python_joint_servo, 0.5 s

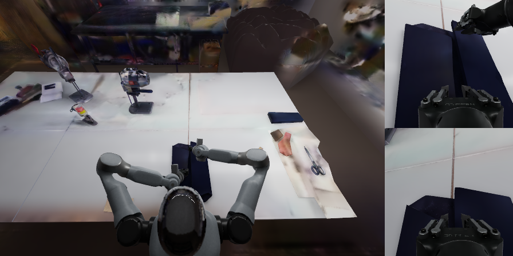R joints -152 -61 94 95 143 0 43, 619 -31 78, 59 23 -77, 3 -96 -26, 27. L joints 152 53 -87 -128 -133 -24 -56, 430 11 77, 61 -26 -75, -10 -96 26, 28. Camera -82 -27 1207, 63 -1 -77, -2 -100 0
right.servo_j([-2.661, -1.065, 1.644, 1.663, 2.491, 0.000, 0.742])
right.gripper.move(0.027)
left.servo_j([2.659, 0.928, -1.522, -2.242, -2.325, -0.424, -0.986])
left.gripper.move(0.028)

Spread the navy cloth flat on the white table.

right.servo_j([-2.665, -1.105, 1.596, 1.622, 2.503, 0.026, 0.699])
left.servo_j([2.675, 0.960, -1.491, -2.203, -2.318, -0.444, -0.959])
left.gripper.move(0.027)
